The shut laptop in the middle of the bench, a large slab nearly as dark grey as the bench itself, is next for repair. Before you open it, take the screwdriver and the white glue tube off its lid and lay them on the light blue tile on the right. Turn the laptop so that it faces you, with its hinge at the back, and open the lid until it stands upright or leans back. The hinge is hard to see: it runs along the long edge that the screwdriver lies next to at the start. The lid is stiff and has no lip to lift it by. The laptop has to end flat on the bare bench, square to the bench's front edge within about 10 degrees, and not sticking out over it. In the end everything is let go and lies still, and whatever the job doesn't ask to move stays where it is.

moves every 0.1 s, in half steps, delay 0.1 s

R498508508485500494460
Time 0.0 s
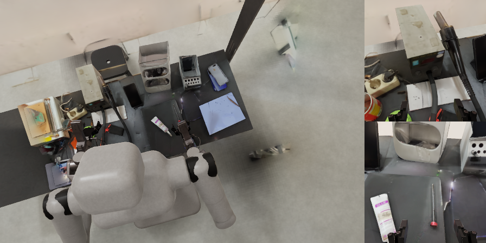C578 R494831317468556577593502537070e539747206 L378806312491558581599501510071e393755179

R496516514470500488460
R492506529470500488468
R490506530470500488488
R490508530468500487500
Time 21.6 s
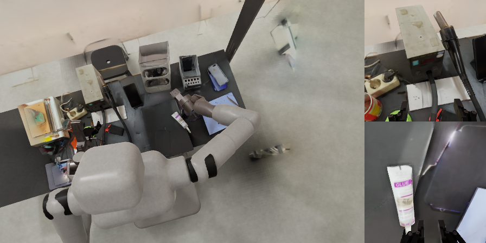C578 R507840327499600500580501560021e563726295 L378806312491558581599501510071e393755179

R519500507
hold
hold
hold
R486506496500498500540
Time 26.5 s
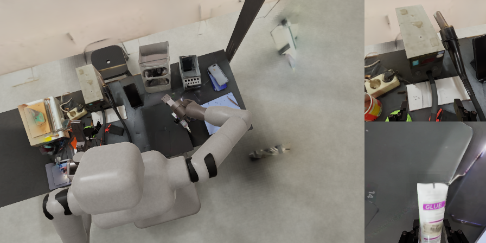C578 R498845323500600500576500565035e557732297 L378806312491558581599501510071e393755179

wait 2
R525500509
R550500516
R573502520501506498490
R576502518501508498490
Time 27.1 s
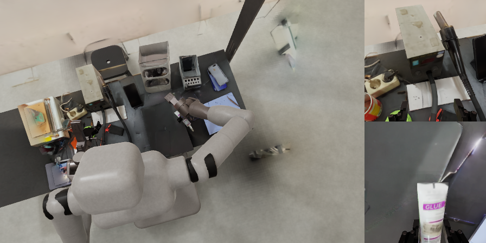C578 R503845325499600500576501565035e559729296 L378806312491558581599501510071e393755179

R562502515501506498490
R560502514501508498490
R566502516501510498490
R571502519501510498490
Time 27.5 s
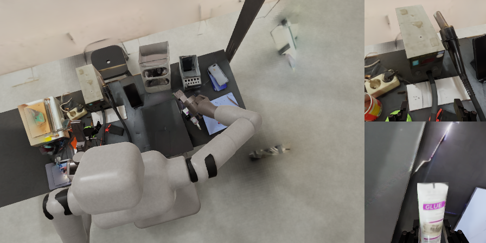C578 R515845328499600500580501560035e564725294 L378806312491558581599501510071e393755179

R570502519499510498490
R574502518501510498490
R570502517501508498490
R572504515501508498490
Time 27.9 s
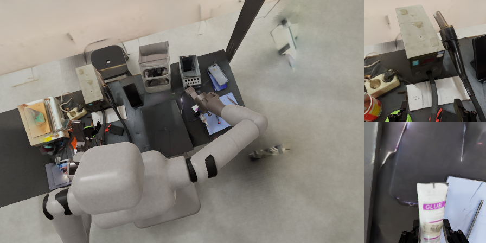C578 R529845332500600500584500555035e568722291 L378806312491558581599501510071e393755179

R571504519500510500490e513496483
R570502517501510498490e512498485
R571504513499510498490
R571504513498510499490
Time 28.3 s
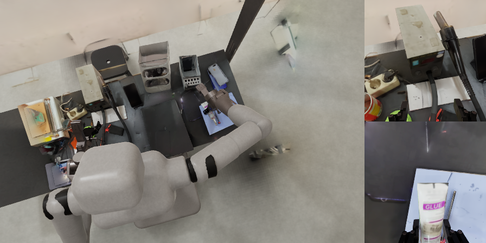C578 R542845336499600500587500549035e570721289 L378806312491558581599501510071e393755179

R571504515501510498490
R572504517501510498490
R572506515501510498490
R566504516501508498490
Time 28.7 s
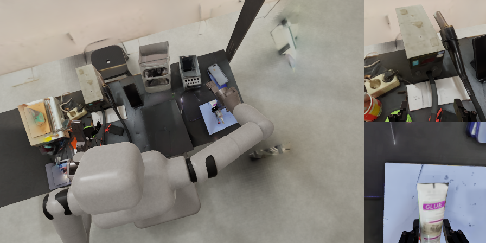C578 R555846339499600500590501543035e571720288 L378806312491558581599501510071e393755179

R555516513
R547526511
R538528506499502498490
R523520498
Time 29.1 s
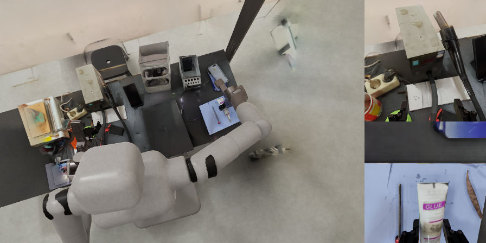C578 R565849343499600501592500540035e570721290 L378806312491558581599501510071e393755179

R515520498
R511524497
R512524495
R510520494
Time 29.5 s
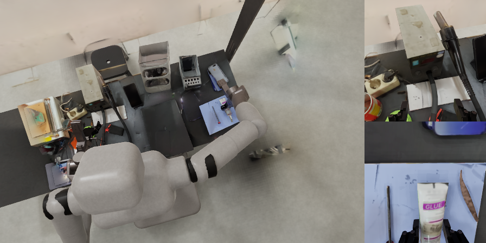C578 R568852343500600501592500540035e567724291 L378806312491558581599501510071e393755179

R505514495
R503512495
R502514494e495516495
R502516494e493518494
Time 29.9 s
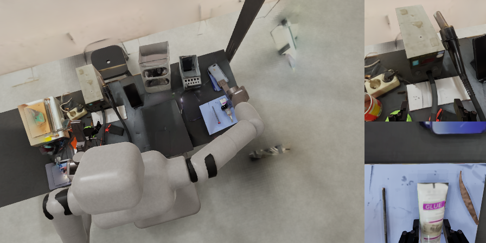C578 R569855344500600500592500540035e566726292 L378806312491558581599501510071e393755179

R498518493
R500514494
R499508496
R501504496
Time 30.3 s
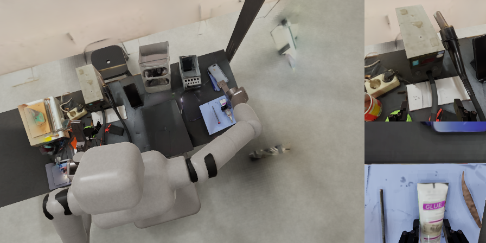C578 R569857343500600500592500540035e564729291 L378806312491558581599501510071e393755179

R501504496500500500522
R501504496500500500522
R499504496500500500517
hold
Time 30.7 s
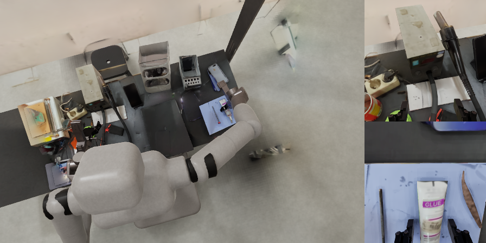C578 R569857343500600500592500540053e564729291 L378806312491558581599501510071e393755179

hold
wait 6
R500478500
R500454500
R501432504502496501500
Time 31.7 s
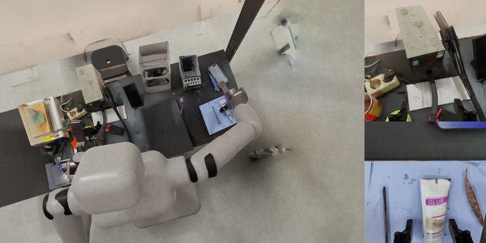C578 R569855342500600500592500540054e566727290 L378806312491558581599501510071e393755179

R498424506502492501500
R498450506
R489476503504486501516
R479490494506472502516
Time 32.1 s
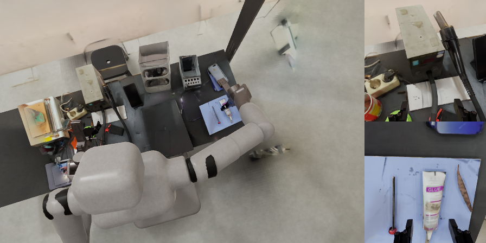C578 R568844342500600501590500544057e572719287 L378806312491558581599501510071e393755179

R472494488506464502511
R471496486506464502500
R468498487505462503500
R470498488505462503500
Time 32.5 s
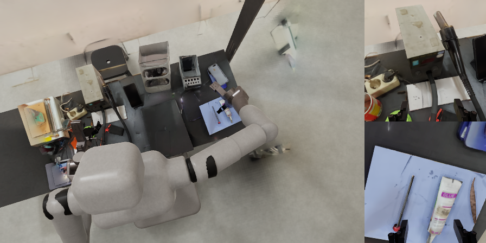C578 R562844341497600505576499565069e574717285 L378806312491558581599501510071e393755179

R470500488506464502500
R470500488506464502500
R469498485505462503500
R471498486506462502500
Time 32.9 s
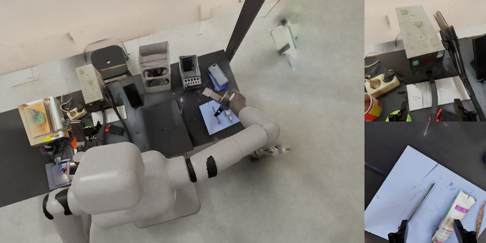C578 R555844339493599508556497583069e575715285 L378806312491558581599501510071e393755179

R470498488506464502500
R468500487505464503500
R472500488506462502500e505502489
R473500486506462502500e505504491
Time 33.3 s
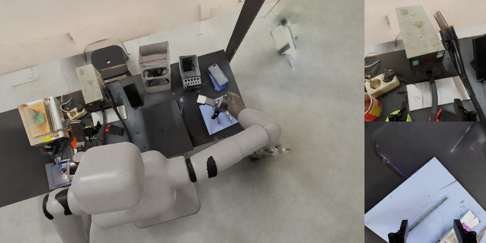C578 R548844337489599511531493595069e576714284 L378806312491558581599501510071e393755179

R469500483505464503500
R471502484506464502500
R473502484506464502500
R470500488506462502500
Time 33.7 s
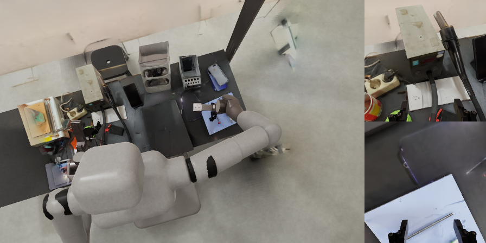C578 R542844334484598512505489599069e576715283 L378806312491558581599501510071e393755179

R470498490506462502500
R468500489506462502500
R468500489506464502500
R468500487506464502500
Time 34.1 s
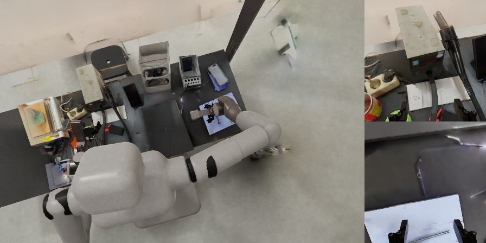C578 R535844332479597511478484596069e576715283 L378806312491558581599501510071e393755179

R468500489505462503500
R468500489505462503500
R469500492508462502500
R469500492508464502500
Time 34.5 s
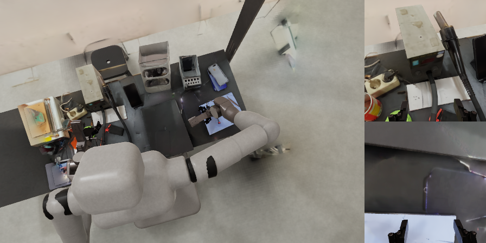C578 R528844329474596509454480586069e575716285 L378806312491558581599501510071e394755179

R472500490506468502500 L528514497491500494500
R475500493506470502500 L553530496482498489500
R479500494504474501500 L562526500483498487500
R479500494504476501500 L562524502483500485500
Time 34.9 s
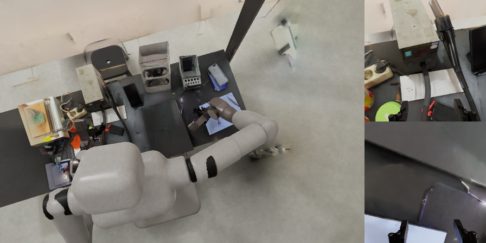C578 R523844327471595507436475573069e574717286 L383810311493565575599498511071e396757181

R479500494506474502500e499510498 L565526499481498485500
R481500495506476502500e499510498 L560524500483498487500
R479502492504476501500 L564528501483500485500
R477502492504472501500 L565532499479498484500e520518534
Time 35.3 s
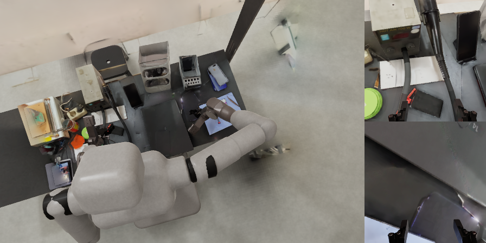C578 R518844326469595504424472559069e573718286 L395816310499575566599490513071e402760186

R481500495504476501500 L560528500481498487500e516516533
R482500497504476501500 L560526502482500489500
R479500494506474502500 L565530499481500487500
R480500497506476502500 L563528498483498485500
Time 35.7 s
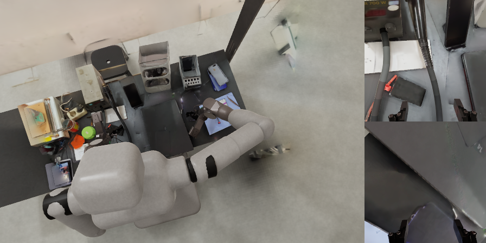C578 R514844324467594501415470543069e572719288 L407823309505584554597483517071e407763193

R481500493504476501500 L562528500483498485500e521512537
R479500494506474502500 L567532497479498484500e520512541
R480500497506476502500 L558528499482500489500
R481500495504476501500 L560528500483500487500
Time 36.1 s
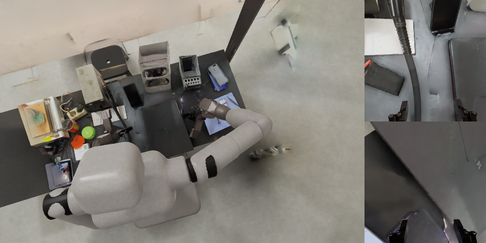C578 R509844323466594498409467527069e570720289 L419829308513590543595476521071e413765200

R478500496504472501500 L565532497479500486500
R480500497506476502500 L558530499481498487500
R480500497506476502500 L559528497479498486500e490512543
R481500493504474501500 L557530497478500488500e484512545
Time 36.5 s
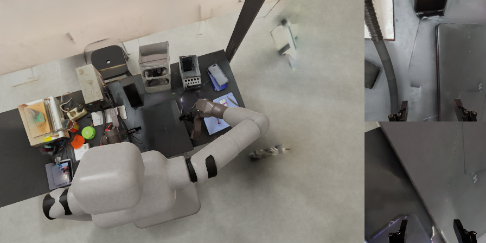C578 R505844321465594495407465509069e568721291 L432835307522593530592470526071e420766208

R480500497504478501500 L548528500484502491500
R491500502504488499500 L531516502491500494500
R494500500504488499500 L527512501491500494500
R492500500504486501500 L527514499491500494500e488504522
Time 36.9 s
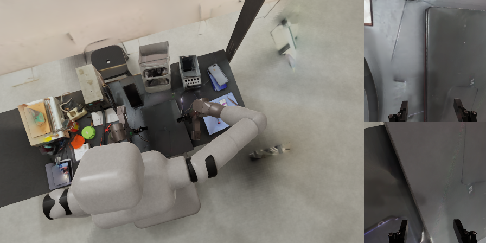C578 R502844320465593492406465496069e567722293 L440839306528594520589467530071e418767214

R490500499502488501500e496510499 L527514499491500495500
R494500500502492499500e499508498 L519512499492500498500
R496502499502494501500 L520508501495500497500
R499502498500494500500 L516506500e480504513
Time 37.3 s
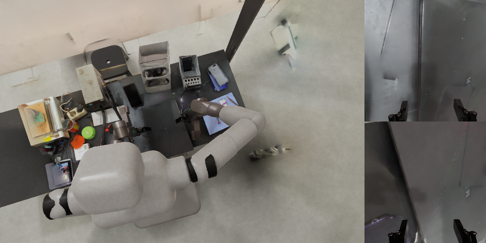C578 R499844320465593491407464488069e566723293 L445842305531594515588465532071e417768218

R501502498501494498500 L515506500497500497500e474506512
R500502500502494499500 L507508498
R498500501 L506508500496500499500
R498500501502496501500 L511506499
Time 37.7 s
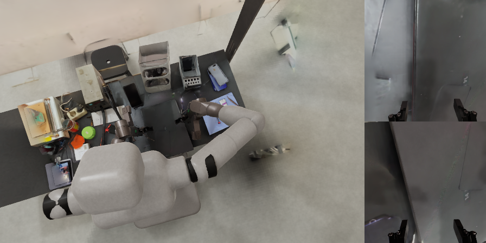C578 R499844319465593490408464485069e566723294 L447843305533593513587465533071e414769220

L510504501497500497500e469504516
L504502501e465506513
L491504502
hold
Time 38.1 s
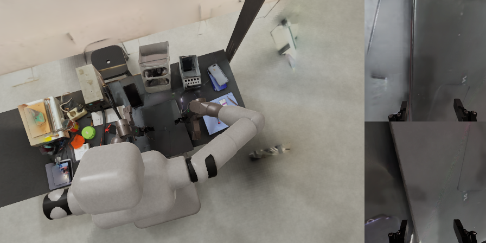C578 R498844319465593490408464484069e565724294 L449844305534593512587464534071e410769222

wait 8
L505496505e495500505
L515484521507502498500e480502513
L529472539512506495500e460502526
L540462544514508493500e441500540
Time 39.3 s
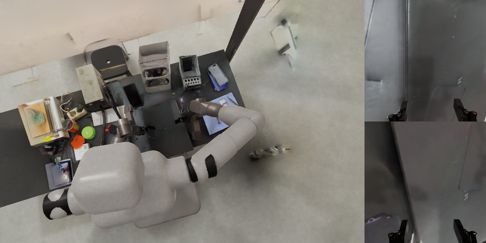C578 R499844319465593491408464483069e565723294 L451842308536592513586462533071e407769224

L541464538514508493500e426496550
L534474522511508497500e416490556
L517490505504508501500e412482559
L499506487499506504500e412474559
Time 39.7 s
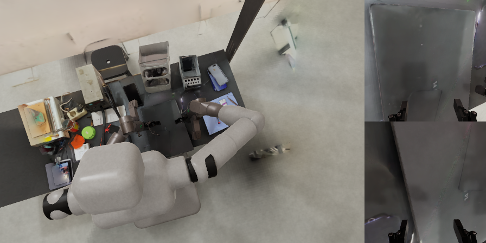C578 R499844319465593491408464483069e565723294 L460836313542589518585455527071e393768233

L473522476494502507500e413466553
L453534469491498510500e420464545
L443534474491494512500e434464536
L446528477493494511500e451470526
